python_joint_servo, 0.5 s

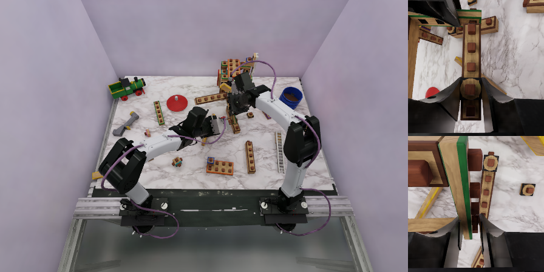R joints 25 111 95 -42 -1 8, 421 -100 131, 46 23 -86, 31 -95 -9, 27. L joints -42 91 54 5 10 42, 338 6 136, 52 -68 -52, -83 -25 -50, 31. Camera -161 69 939, 48 -3 -87, -1 -100 2
right.servo_j([0.437, 1.935, 1.654, -0.728, -0.015, 0.143])
right.gripper.move(0.027)
left.servo_j([-0.726, 1.583, 0.938, 0.093, 0.170, 0.739])
left.gripper.move(0.031)

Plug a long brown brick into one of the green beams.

right.servo_j([0.474, 1.937, 1.664, -0.716, -0.068, 0.191])
right.gripper.move(0.000)
left.servo_j([-0.733, 1.581, 0.940, 0.136, 0.206, 0.739])
left.gripper.move(0.000)
